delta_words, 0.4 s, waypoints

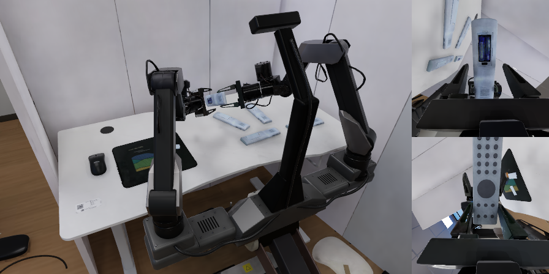R 60 497 939, -97 25 4, 21 86 -46, 49. L 20 525 979, 67 21 71, -21 -87 45, 72. Camera 694, 0 59 81, 100 0 0

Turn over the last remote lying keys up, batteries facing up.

R tipaway 0 close 13 L right 8 down 2 away 2 tipnear 1 close 36
